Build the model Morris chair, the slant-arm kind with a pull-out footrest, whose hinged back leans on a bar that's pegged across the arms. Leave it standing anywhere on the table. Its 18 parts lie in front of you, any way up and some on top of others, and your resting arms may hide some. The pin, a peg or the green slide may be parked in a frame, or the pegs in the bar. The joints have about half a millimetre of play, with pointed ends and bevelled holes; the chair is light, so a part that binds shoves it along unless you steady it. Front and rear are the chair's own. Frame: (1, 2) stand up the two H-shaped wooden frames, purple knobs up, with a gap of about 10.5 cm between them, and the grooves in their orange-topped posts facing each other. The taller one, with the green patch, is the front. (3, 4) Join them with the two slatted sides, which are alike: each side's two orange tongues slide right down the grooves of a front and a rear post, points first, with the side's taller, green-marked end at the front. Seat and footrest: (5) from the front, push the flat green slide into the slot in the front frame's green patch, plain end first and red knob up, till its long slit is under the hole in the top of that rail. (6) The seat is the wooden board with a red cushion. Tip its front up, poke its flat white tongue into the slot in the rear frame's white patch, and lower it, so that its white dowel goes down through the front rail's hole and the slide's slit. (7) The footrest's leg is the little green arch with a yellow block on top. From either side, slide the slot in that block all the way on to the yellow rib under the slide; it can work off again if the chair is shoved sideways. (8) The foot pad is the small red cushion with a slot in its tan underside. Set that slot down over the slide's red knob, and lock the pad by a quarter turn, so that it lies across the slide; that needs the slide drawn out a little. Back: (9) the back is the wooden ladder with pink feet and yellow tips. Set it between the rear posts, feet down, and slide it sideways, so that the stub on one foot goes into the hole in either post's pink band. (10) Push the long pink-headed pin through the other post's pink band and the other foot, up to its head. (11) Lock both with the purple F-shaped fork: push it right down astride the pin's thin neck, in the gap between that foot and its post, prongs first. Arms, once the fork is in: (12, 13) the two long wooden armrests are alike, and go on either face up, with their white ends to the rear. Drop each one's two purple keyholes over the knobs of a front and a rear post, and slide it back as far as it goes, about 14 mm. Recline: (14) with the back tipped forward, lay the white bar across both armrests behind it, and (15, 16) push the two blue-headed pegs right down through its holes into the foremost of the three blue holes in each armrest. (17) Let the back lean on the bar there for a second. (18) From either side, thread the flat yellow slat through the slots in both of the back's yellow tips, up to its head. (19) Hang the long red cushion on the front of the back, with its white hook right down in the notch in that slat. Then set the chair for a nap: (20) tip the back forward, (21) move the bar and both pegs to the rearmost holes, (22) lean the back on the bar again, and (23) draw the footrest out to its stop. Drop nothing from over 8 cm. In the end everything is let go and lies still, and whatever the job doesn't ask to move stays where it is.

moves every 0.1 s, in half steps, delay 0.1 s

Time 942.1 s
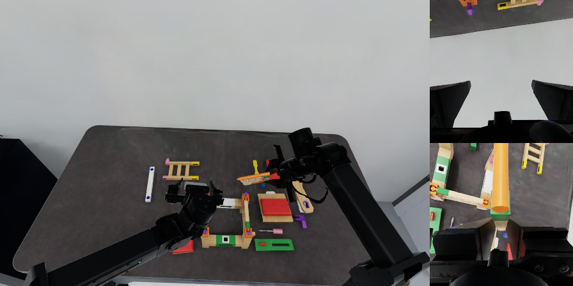C549 R545658347454586523483467593012 L490659346496533594401484502086

R474508500514484477490 L420496511486488503500
R483508501509488485490 L450496505491494504500
R486508503511488485490 L451500503489494505500
R483508505513486479490 L438500506487492505500
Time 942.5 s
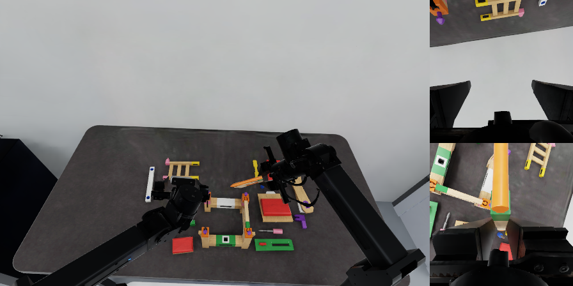C549 R540659346461589524472463589012 L478660348490541591402482497086

R475508502514482477490 L422498510485490506500
R484508502509488485490 L452496504491494504500
R486510502509490485490 L452498504491494504500
R484510502513488479490 L438500508489492505500
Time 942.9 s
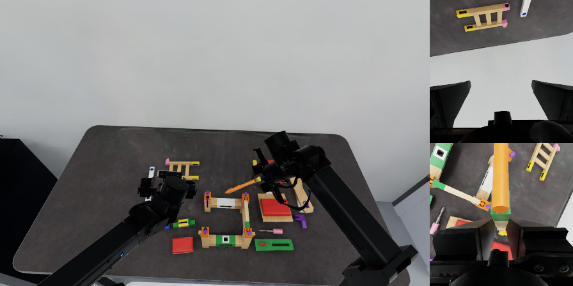C549 R536659346467590527461461583012 L467661350483548586403478494086

R475510502514484477490 L424500509485490506500
R484506504511488485490 L452496504491496504500
R486506503511488485490 L453498506492496506500
R483508505513486479490 L441500509488494507500
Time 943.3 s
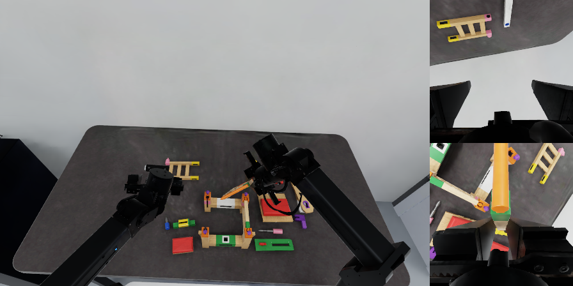C549 R532660345473592530450460577012 L455662352477555581404474490086

R473510502514484477490 L425500511486490508500
R484508502510488483490 L452500504491494504500
R486508503513490484490 L453502506491496504500
R485508506514488481490 L441504509489494505500
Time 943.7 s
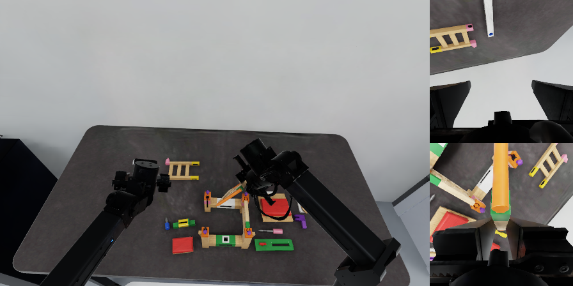C549 R527661344480592534439461569012 L444664354471560574406470488086

R476510504514484477490 L427504512486490508500
R484508504510488483490 L455500507492494506500
R486508503512488482490 L455502507492496506500
R483508505513486479490 L442506511489494505500
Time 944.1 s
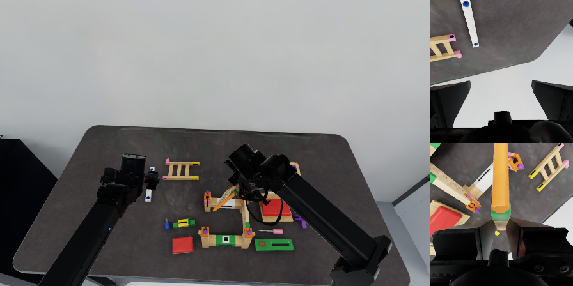C549 R523662344485591538430463561012 L433666357465565567407465485086

R476510505516484476490 L426510515486490508500
R484508502511490485490 L455504507490494506500
R484504504513490484490 L458508508492496506500
R481506506516486481490 L445514514490494506500
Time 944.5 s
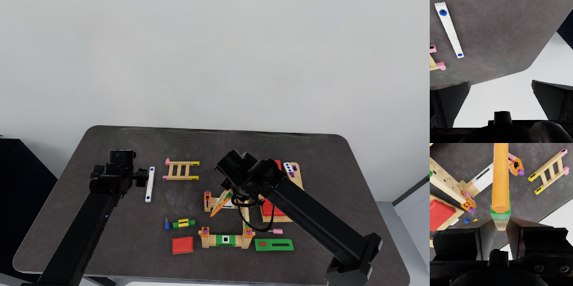C549 R519664343490590543422466552012 L422669359459569559410460484086

R477510507516484476490 L430520520488490507500
R483508505511488485490 L459508515493494505500
R480508504515486479490 L485496506
R471508503521480472490 L499488503
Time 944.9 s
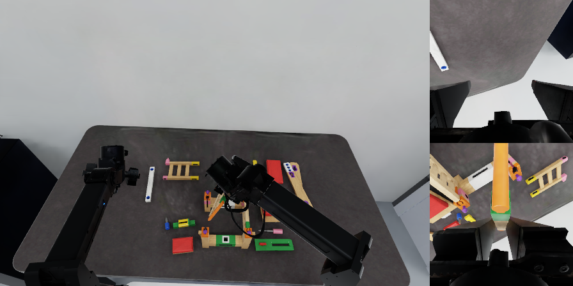C549 R514665343494587548414471542012 L413674362454572551412456483086

R460512501523476467490 L499488503
R457512500523474467490 L499488503
R463510504524476469490 L500490500
R470506506521480472490 L500490500
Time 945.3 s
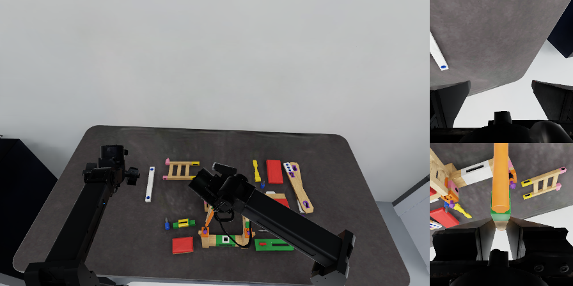C549 R506667341500582558405483525012 L413673362454572552412456483086

R474504506519484477490 L500492500
R487502505513492484490 L500492500
R490502506512494487490 L500492500
R490504506512492487490 L500492500
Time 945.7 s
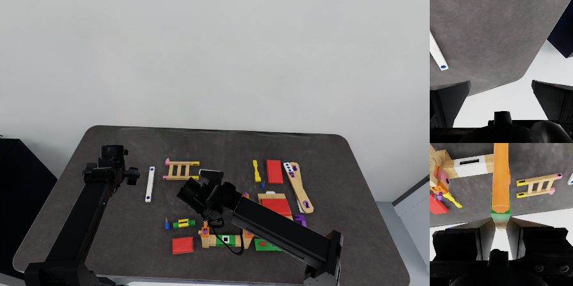C549 R501668340503577564401492514012 L413673362454572552412456483086

R487504505511492485490 L500490500
R486504503509492485490 L498492501
R488506503509492485490 L498496501
R488504503512492487490 L498496501
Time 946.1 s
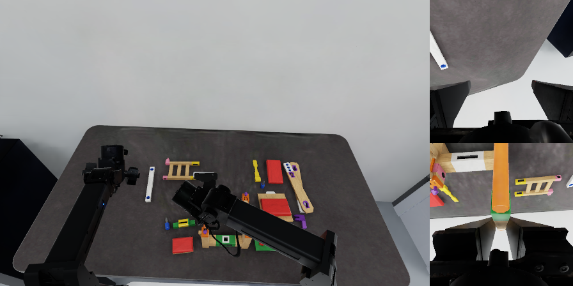C549 R499669341504574567400498509012 L413673362454572552412456483086

R493502505509496490490 L499496503
R498502505506498493490 L501496502
R500500506505500496490 L501496502
R502500506505500496490 L498496501
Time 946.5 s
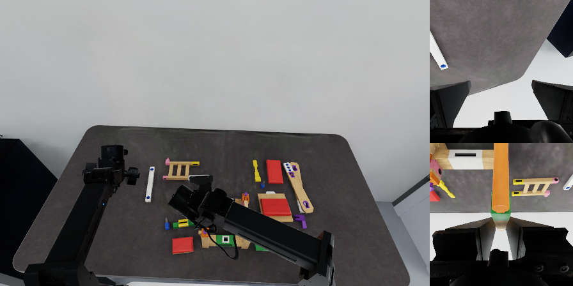C549 R497670340504572569400501505012 L413673362454572552412456483086

R502498506505502496490 L499496503
R502498506505502496490 L501496502
R502498506505502496490 L500494500
R503502503505502496490 L498496501
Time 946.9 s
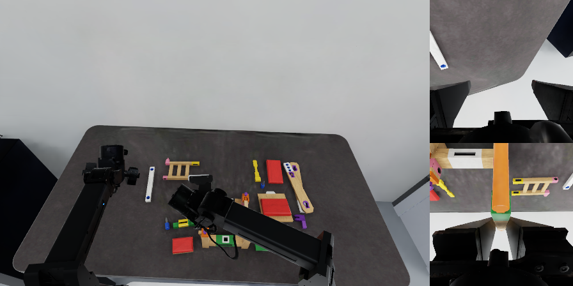C549 R496669340504572569400501505012 L413673362454572552412456483086

R504502505 L501496502
R502502506 L501496502
R502498506 L499496503
R502498506 L498496501
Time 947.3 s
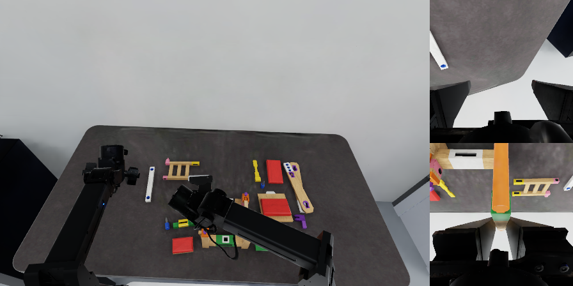C549 R497670340505572569400502505012 L413673362454572552412456483086

R502498504 L498496501
R502498504 L499496503
R502498506 L498496501
R502498506 L498496501
R502498506 L501496502
R502498506 L501496502
R502498504 L499496503
R502498504 L498496501
L498496501
L499496503
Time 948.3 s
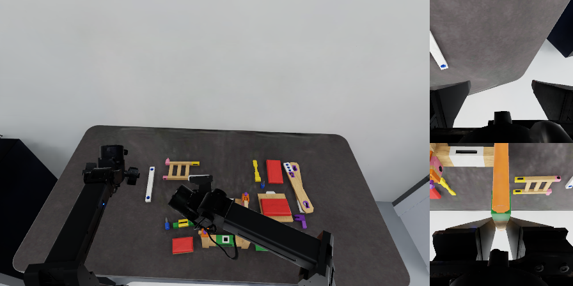C549 R497670341506571571400502506012 L413673362454572552412456483086

L501496502
L500496500
L498496501
L499496503
L499496503
L500496500
R500506500 L498496501
R501512502502498499490 L499496503
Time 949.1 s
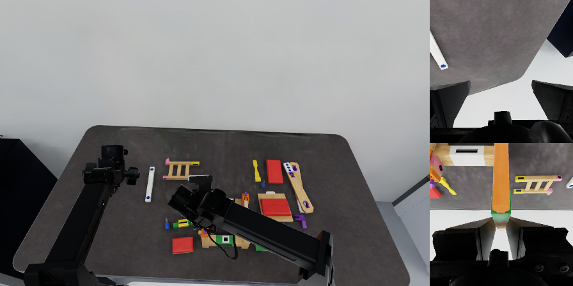C549 R497670341506570571400503506012 L413673362454572552412456483086

R500514500 L501496502
R500508500 L498496501
R501504502 L498496501
R503506501 L501496502
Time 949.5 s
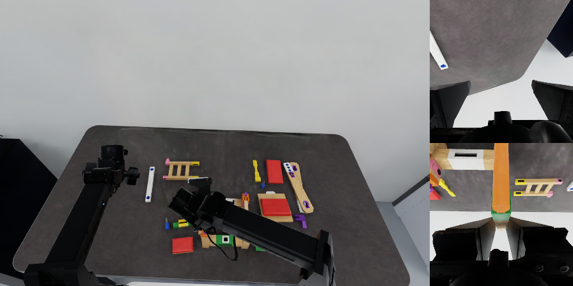C549 R497673341506570571400503505012 L413673362454572552412456483086

R502508499 L501496502
R499510498 L498496501
R499508498 L498496501
R501508497 L499496503
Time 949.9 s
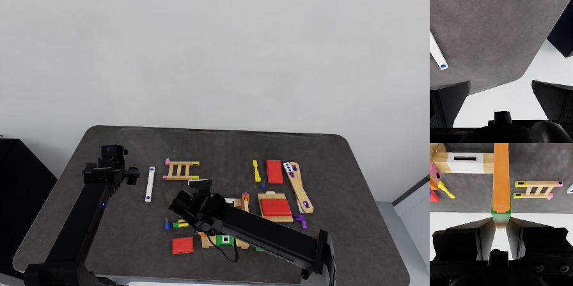C549 R497675341506570571400503505012 L413673362454572552412456483086

R501514497499502503490 L501496502
R498516496 L498496501
R498522496 L498496501
R499526498 L499496503
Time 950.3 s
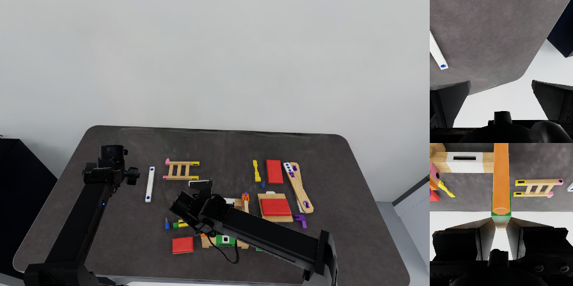C549 R497676341506569572400503506012 L413673362454572552412456483086

R497522499 L501496502
R498518501498498501490 L498494501
R497518499 L499496503
R498522496 L501496502
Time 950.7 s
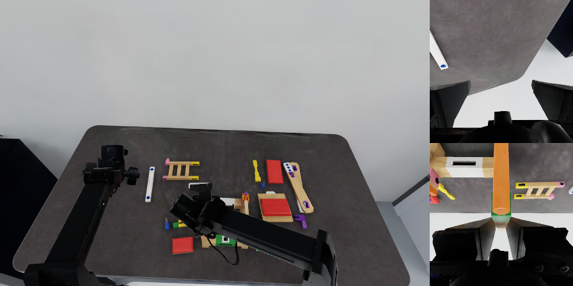C549 R497678341506568573400502506012 L413673362454572552412456483086

R498528496493498499490 L500496500
R496534495493496499490 L498496501
R496536495493496499490 L498496501
R500500500500500500490 L500496500
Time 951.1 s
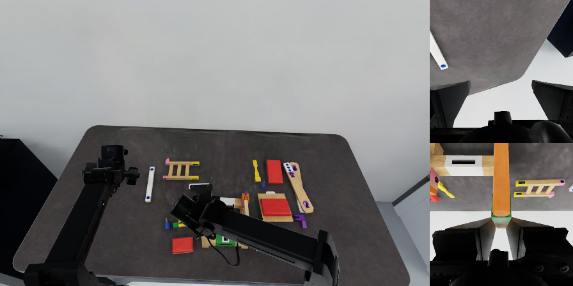C549 R497678341506566575400502506012 L413673362454572552412456483086

R500500500500500500490 L501496502
R499506498 L498496501
R500504500 L498496501
R500504500 L501496502
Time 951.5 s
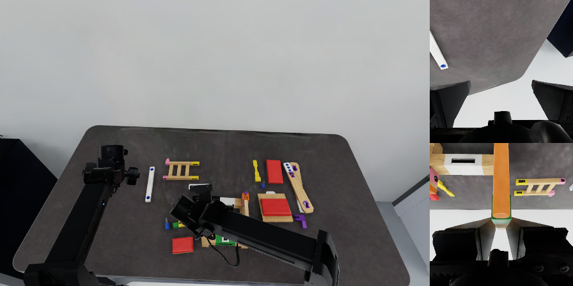C549 R497678342506566575400502506012 L413673362454572552412456483086

R500508496494500500490 L499496503
R502512495489498500490 L498496501
R500512494489498500490 L500496500
R500512496489498500490 L501496502
R498514494491500499490 L498496501
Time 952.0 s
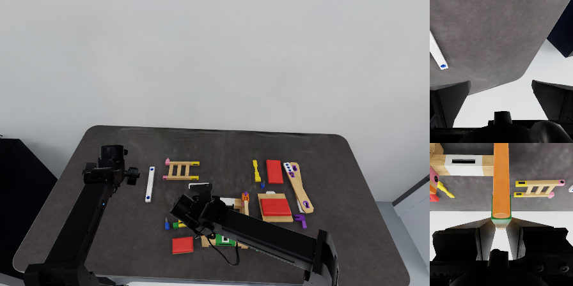C549 R497678341506567574400502506012 L413673362454572552412456483086

R496514495492500501490 L498496501
R497514497494498500490 L499496503
R498514501494496502490 L501496502
R499514498494498502490 L500496500
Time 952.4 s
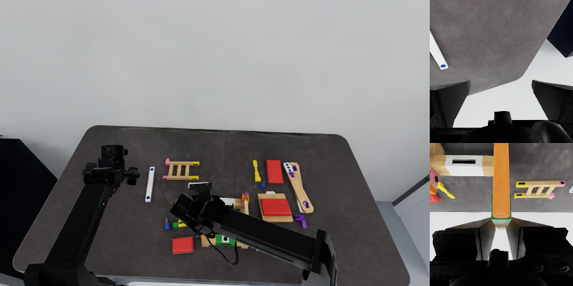C549 R497678342506568573400503506012 L413673362454572552412456483086

R500516494494498502490 L498496501
R501518491494498500490 L498496501
R500520489493500499490 L499496503
R498520494493498499490 L501496502
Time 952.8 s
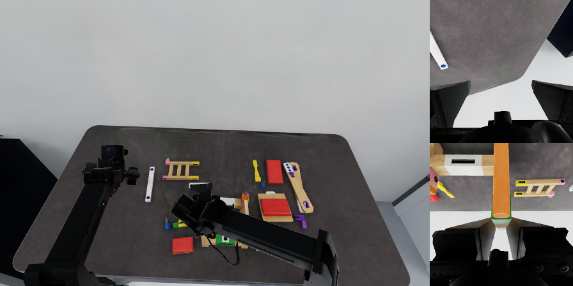C549 R497678342506567574400502506012 L413673362454572552412456483086

R497520497492498497490 L500496500
R498520501491496499490 L498496501
R497522499492496501490 L499496503
R500522496491498504490 L501496502
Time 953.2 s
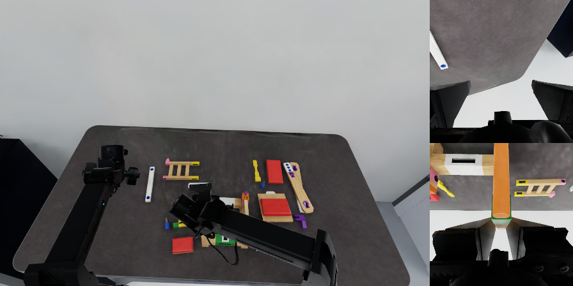C549 R497678342507566575400503507012 L413673362454572552412456483086

R501522491491498504490 L500496500
R499524492490498502490 L498496501
R497526493491498499490 L499496503
R497528493491498499490 L501496502
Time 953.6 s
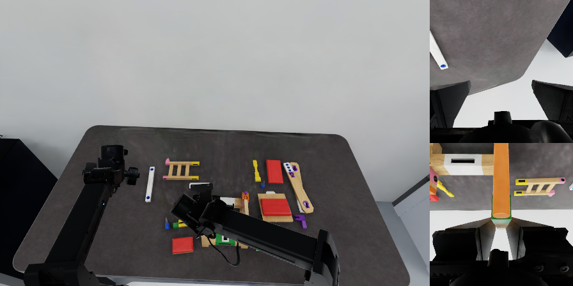C549 R497678342506566575400501506012 L413673362454572552412456483086

R497532493489498500490 L500496500
R497536493489498500490 L498496501
R497542493489498500490 L499496503
R497544493489498500490 L501496502
R497550493487498499490 L500496500
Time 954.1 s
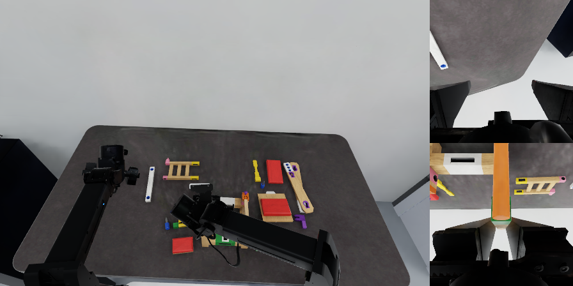C549 R497678342506565576400501507012 L413673362454572552412456483086

R497556493485496500490 L498496501
R496558491485496500490 L498496501
R495564489482496499490 L501496502
R500500500500500500490 L501496502
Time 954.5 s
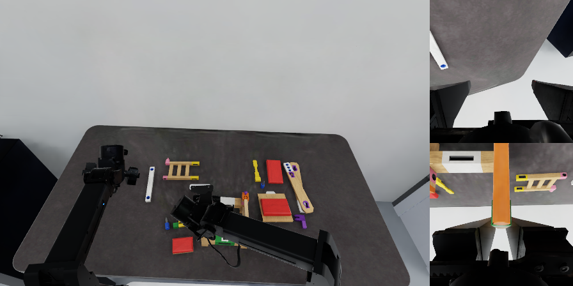C549 R497678343506562578400500508012 L413673362454572552412456483086

L498496501
R500508500 L500496500
R500508500 L501496502
R500506494488500498490 L498496501
R498504490481500497490 L498496501
R498500490484498498490 L501496502
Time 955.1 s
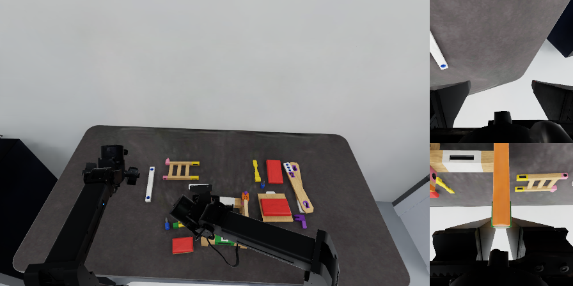C549 R497678343507564577400502508012 L413673362454572552412456483086

R502496495490498497490 L501496502
R501492497493498499490 L498496501
R501496497 L498496501
R500496496 L499496503
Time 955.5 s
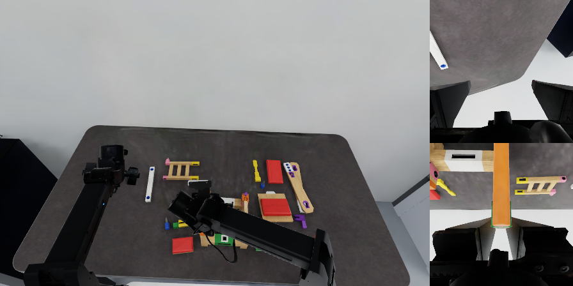C549 R497676343508567574400503508012 L413673362454572552412456483086

R500494496 L499496503
R500490496 L500496500
R500494496 L500496500
R500496496 L501496502
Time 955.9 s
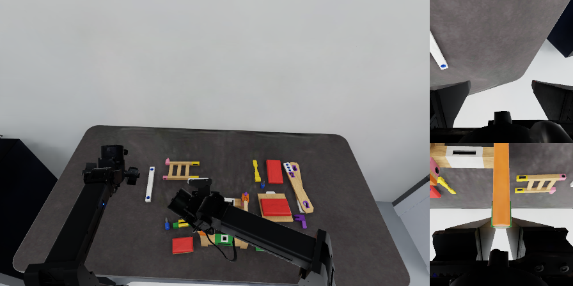C549 R497673343508567574400503508012 L413673362454572552412456483086

R500494496 L499496503
R501490497 L498496501
R501494497 L500496500
R499498498499498498490 L501496502
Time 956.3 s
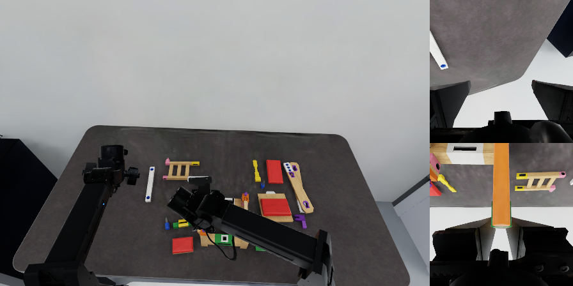C549 R497671343507567574400503508012 L413673362454572552412456483086

R498500501502500499490 L498496501
L498496501
L499496503
L500496500
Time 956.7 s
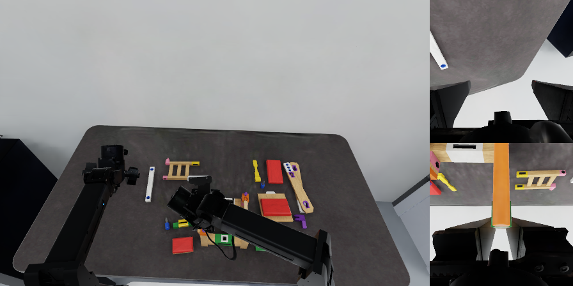C549 R497671343508567574400503508012 L413673362454572552412456483086

L500496500
L498496501
L499496503
L498496501
L498496501
L500496500
L500496500
L498496501
L498496501
L501496502
L501496502
L500496500
L498496501
L498496501
L500496500
L501496502
L498496501
L498496501
L500496500
L501496502
L499496503
L498496501
R501502497503500501490 L500496500
R500506494507500501490 L500496500
R500506496507500501490 L500496500
R497502497 L498496501
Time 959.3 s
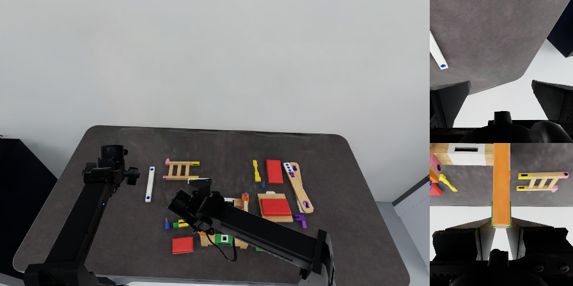C549 R497673343509565575400504508012 L413673362454572552412456483086

R498502501 L498496501
R500504500
R500504500
R499506498
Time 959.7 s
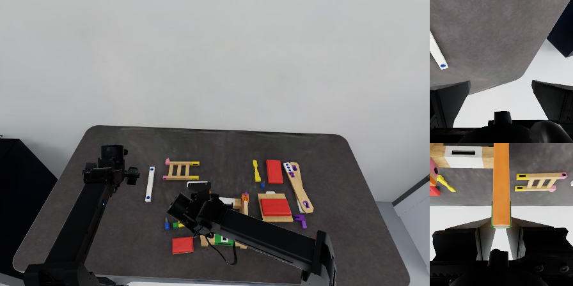C549 R497675342508564576400503508012 L413673362454572552412456483086

R499512498
R498518496497500503490
R498520496
R498526494
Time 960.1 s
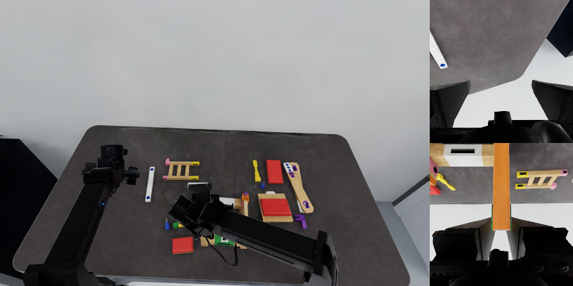C549 R497675342508562578400502509012 L412672362454572552412456483086

R498530496494498500490
R496530495494498500490
R495532493491496499490
R494536492490496497490
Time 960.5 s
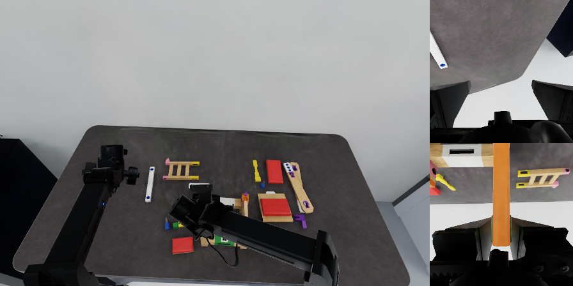C549 R497676343508561579400501510012 L412672362454572552412456483086

R495538489490494497490
R495542489488494498490
R494548490488494496490
R493554488485494495490
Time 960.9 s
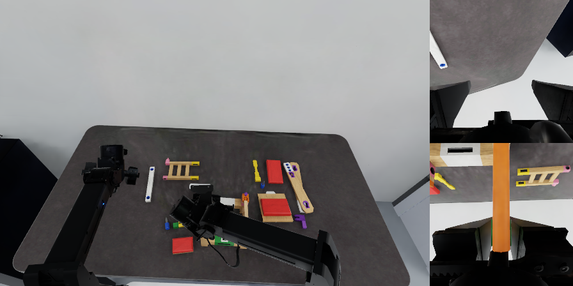C549 R498676344508559580400500510012 L412672362454572552412456483086

R492558486485494495490
R500500500500500500490
hold
R499510498
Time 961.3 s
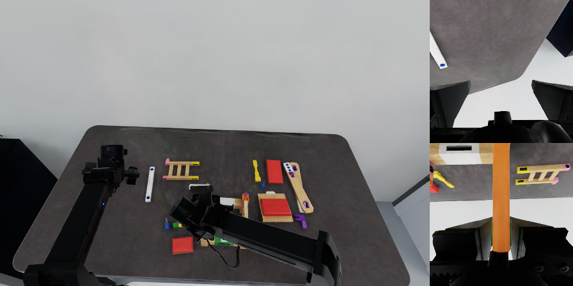C549 R497676344508558581400500509012 L412672362454572552412456483086

R500506500
hold
hold
R500502494496500500490
R497502486492498501490
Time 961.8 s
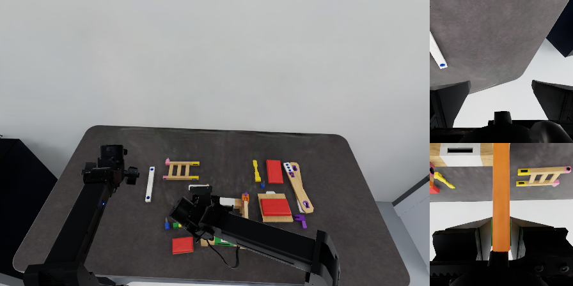C549 R497677344508559581400501510012 L412672362454572552412456483086

R495502483489498500490
R496502484491498499490
R499498492494498500490
R500492494
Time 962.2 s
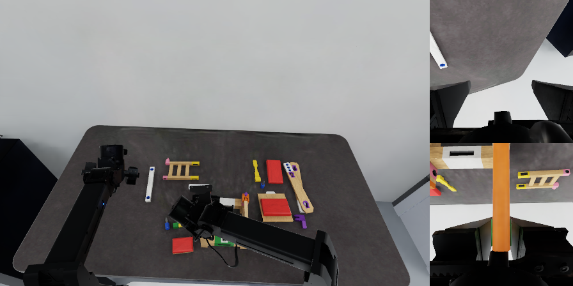C549 R497677342508561579400501510012 L412672362454572552412456483086

R498488496
R498486496
R498484496
R498484494
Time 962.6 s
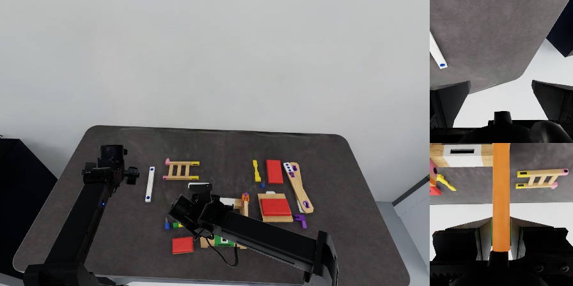C549 R497675342508562578400501509012 L412672362454572553412456483086

R498490494
R499492498
R499490498
R499484498
